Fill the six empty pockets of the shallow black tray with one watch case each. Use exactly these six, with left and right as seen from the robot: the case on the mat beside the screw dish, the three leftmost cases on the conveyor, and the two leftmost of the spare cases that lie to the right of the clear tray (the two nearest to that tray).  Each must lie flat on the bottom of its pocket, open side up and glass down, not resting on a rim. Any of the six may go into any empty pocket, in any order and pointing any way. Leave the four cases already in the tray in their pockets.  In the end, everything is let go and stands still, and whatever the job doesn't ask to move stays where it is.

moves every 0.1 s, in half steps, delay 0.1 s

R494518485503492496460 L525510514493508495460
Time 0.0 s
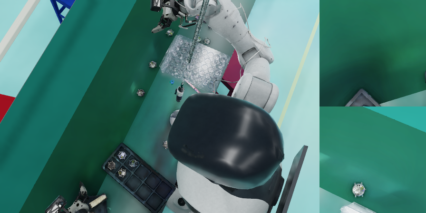C578 R486747398418557503503500600121e593750355 L407777222439557555566498575120e516769170

R490536469505484493460 L549522528485516490460
R486558453507476487460 L577532545476526486460
R484570445508472485473e514476513 L592540553473532483474
R481580440508468485484e511474517 L603542560470536482486e480478454
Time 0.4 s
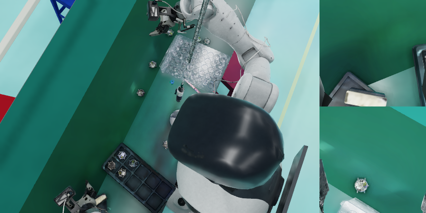C578 R483755391421561495490496599073e593750356 L418782228452569554575501566072e515768167

R484586436510466481494 L607546560467536481495e464474449
R481588435510466481500 L611550558466538480500
R479580436510464485500 L611548563468538479500
R480580438508466485500 L607544563473534483500e426470476
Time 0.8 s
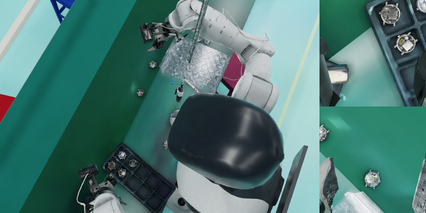C578 R479772378432571482465491593063e592747358 L440792239476586545590501545063e509764161

R478582439508466485500 L606546561476530486500e414460476
R478582439509466484500e456502510 L604550558486518494500
R478582439509466484500e453502510 L602552559496506500500
R481584444510464485500 L614554564e517516516
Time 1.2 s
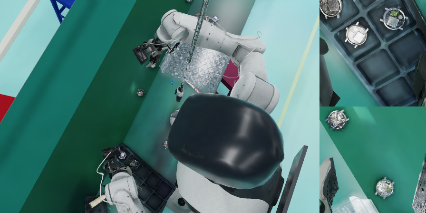C578 R475789365447580472442491581063e584749359 L460802251488593535595500531063e499761159

R479584443509466486500 L617556562e512514518
R479584441508466485500e440486514 L611558558
R480584442509466484500e435452535 L612558560
R488584461514466483500 L610562557
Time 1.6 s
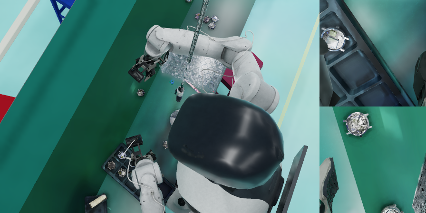C578 R471806352464586465423493563063e572749360 L481813263488592536595501531063e504765165

R487582464512468484500 L605562552
R487568468509472486500 L586556542e528516535
R491558475509476488500 L573548534e521512530
R494540489507484492500 L546534523
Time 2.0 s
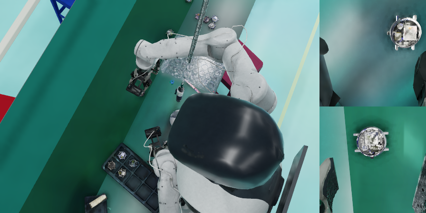C578 R469822344480591465411498546063e558741364 L499824273489593536595499531063e512769172

R494528489504490495500 L535524518
R497512499504494498500 L517514507
R498504496e489492501 L510504501
L502500499
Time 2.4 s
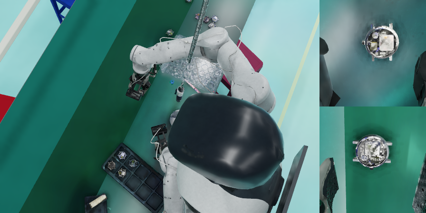C578 R468827342485593466408500539063e552739363 L504828276490593536595499530063e514770175

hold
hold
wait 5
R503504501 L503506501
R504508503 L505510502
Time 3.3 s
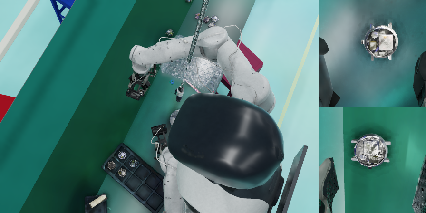C578 R468827342485593466408499539063e551738363 L505828276490593536595499530063e514770175

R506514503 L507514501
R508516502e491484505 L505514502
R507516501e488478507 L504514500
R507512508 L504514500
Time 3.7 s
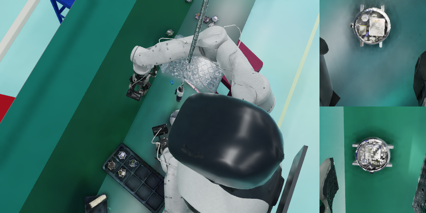C578 R468829342485593466408499539063e550738363 L506830276490593536595499530063e514770175

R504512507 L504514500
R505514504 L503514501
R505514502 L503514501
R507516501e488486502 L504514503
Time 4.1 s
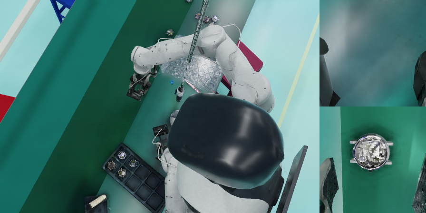C578 R468831343485593466408499539063e549736364 L506833276490593536595499530063e515770175

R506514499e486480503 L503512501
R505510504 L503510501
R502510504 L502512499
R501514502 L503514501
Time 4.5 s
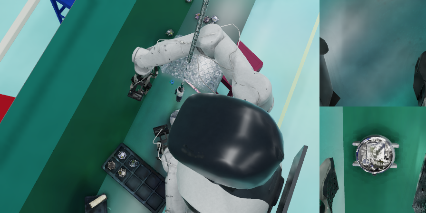C578 R469834343485593466408499539063e547734364 L507835276490593536595499530063e515770175

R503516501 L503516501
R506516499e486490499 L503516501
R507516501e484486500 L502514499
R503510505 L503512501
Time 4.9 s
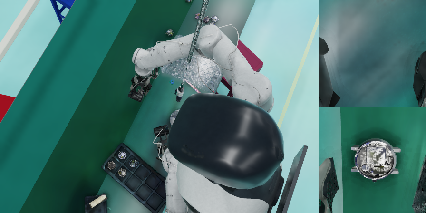C578 R469836343485593466408499540063e546734363 L507838276489593536595499530063e516770175

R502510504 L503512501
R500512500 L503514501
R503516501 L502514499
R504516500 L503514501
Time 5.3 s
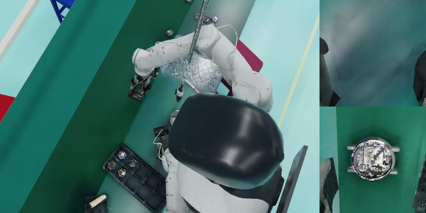C578 R469838343485593466408499539063e544734363 L507840276489593536595499531063e516771176

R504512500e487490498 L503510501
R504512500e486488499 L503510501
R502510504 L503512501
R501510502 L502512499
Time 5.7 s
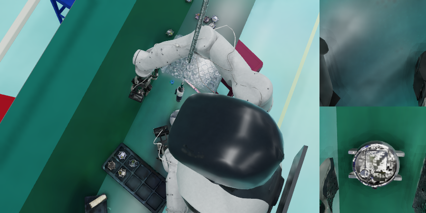C578 R470840343485593466408499539063e542733362 L507842276489593536595499531063e516771176

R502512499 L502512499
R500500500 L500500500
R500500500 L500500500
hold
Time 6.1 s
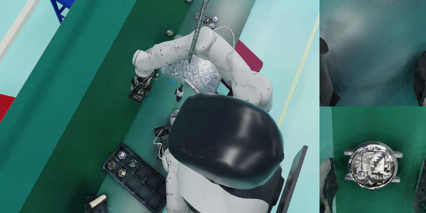C578 R469841344485593466408499539063e541733362 L507842277489593536595499530063e516771176

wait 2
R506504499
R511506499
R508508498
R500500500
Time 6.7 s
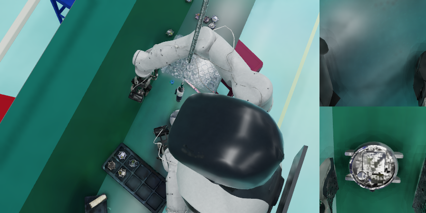C578 R469841343485593466408499539063e541733362 L507842277490593536595499530063e516771176

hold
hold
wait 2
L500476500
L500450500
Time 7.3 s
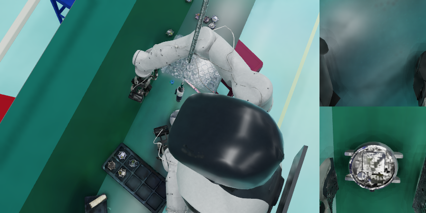C578 R469841343485593466408499539063e541733361 L507842277490593536595499530063e516771176

L494434510504496503500
L490436515504492503500
L472452540503488501500
L453466569503486501500
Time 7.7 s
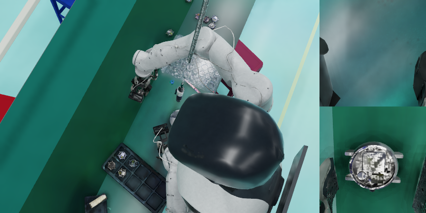C578 R469841343485593466408499539063e541733361 L506832278488593535594499533063e516771178

L447486570503486501500
L454498559503488501500
L466506539500492500500
L477506528500494500500
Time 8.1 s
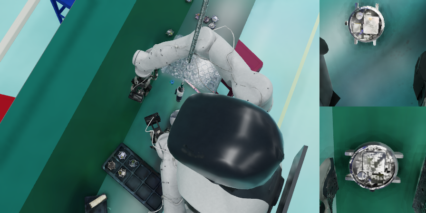C578 R469841343485593466408499539063e541733361 L498829290485593535591499541063e514772189

L488504516
L495500507
L497498504
hold
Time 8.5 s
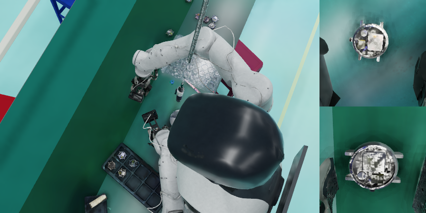C578 R469841343485593466408499539063e541733361 L495830293485593534590499543063e513772193

L499496503
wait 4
L498510501
L495522503
L497538499
L498544501
L499542498
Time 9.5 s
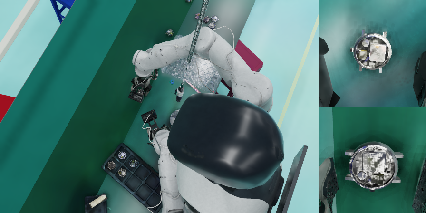C578 R469841343485593466408499539063e541733361 L494835294484592535590499543063e513772194

L503536496
L503526496
L505520497
L504512498
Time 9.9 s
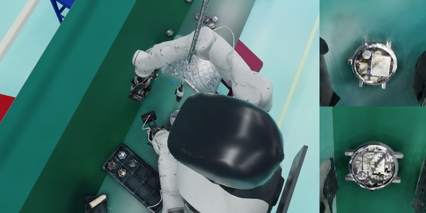C578 R469841343485593466408499539063e541733361 L494840294484592535590499543063e514772194

L505506497
L505502497
L504502498
L504502498
L504504498
L504502498
L504502498
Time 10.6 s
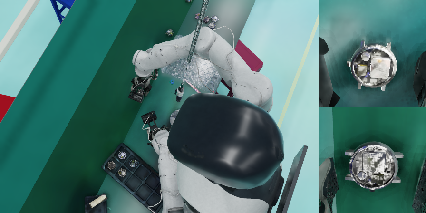C578 R469841343485593466408499539063e541733361 L494841294484593535590499543063e514772194

hold
hold
hold
R503496501500500500462 L500500500500500500463
R504494500500500500462 L500500500500500500463
